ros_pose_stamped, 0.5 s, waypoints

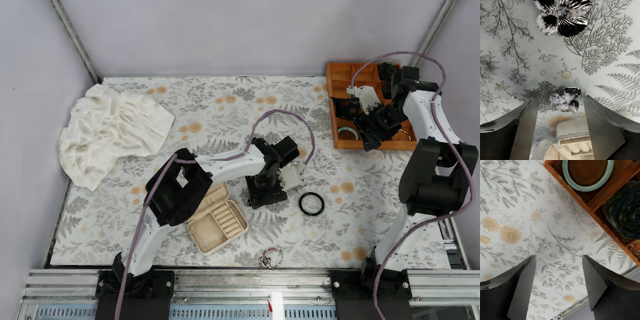R 382 -350 125, 25 26 -93, 67 -74 -2, 55. L 252 -13 18, 2 -10 -100, -98 -21 0, 53. Camera -180 10 971, 51 2 -86, 1 -100 -2
right_pose: {position: {x: 0.3822, y: -0.3503, z: 0.1246}, orientation: {x: -0.918, y: -0.351, z: -0.166, w: 0.075}}
right_gripper: {position: 0.0546}
left_pose: {position: {x: 0.2519, y: -0.0131, z: 0.0176}, orientation: {x: 0.777, y: -0.628, z: 0.038, w: 0.033}}
left_gripper: {position: 0.0535}

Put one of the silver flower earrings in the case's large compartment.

right_pose: {position: {x: 0.3822, y: -0.3502, z: 0.1246}, orientation: {x: -0.918, y: -0.351, z: -0.167, w: 0.076}}
right_gripper: {position: 0.0550}
left_pose: {position: {x: 0.2498, y: -0.0100, z: 0.0138}, orientation: {x: 0.777, y: -0.628, z: 0.033, w: 0.031}}
left_gripper: {position: 0.0524}
